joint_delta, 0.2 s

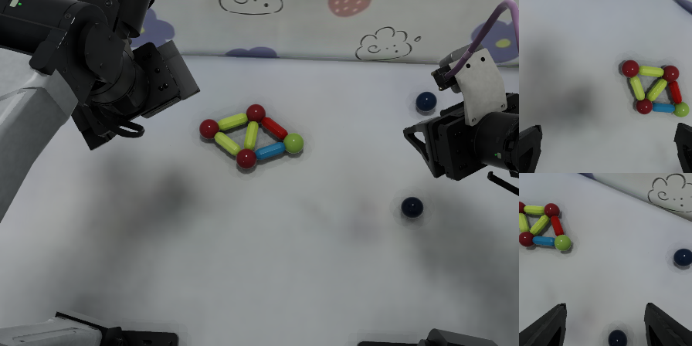R joints -9 69 58 -49 -27 -29, 297 -197 211, 51 38 -77, 50 -86 -10, 53. L joints -14 86 83 -71 -5 -45, 309 165 220, 28 1 -96, 50 -86 13, 90. Camera 48 1 721, 33 3 -94, 4 -100 -2

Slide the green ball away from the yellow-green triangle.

R516533455580428438499 L468550500512503365500
